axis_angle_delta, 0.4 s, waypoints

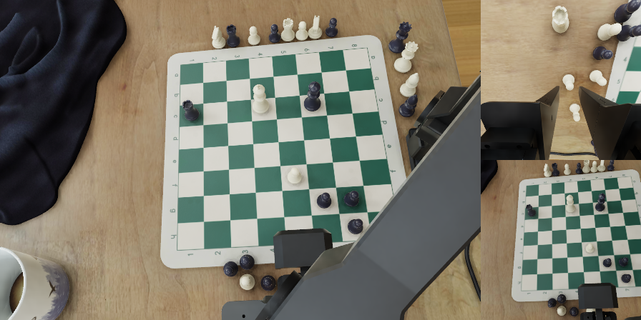R 194 220 53, 0 0 -100, 3 -100 0, 25. Camera 221 204 563, 9 -35 -93, -99 1 -10

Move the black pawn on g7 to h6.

position: -5.1 -13.0 1.0; rotation: -0.71 -0.51 -0.48 0.4
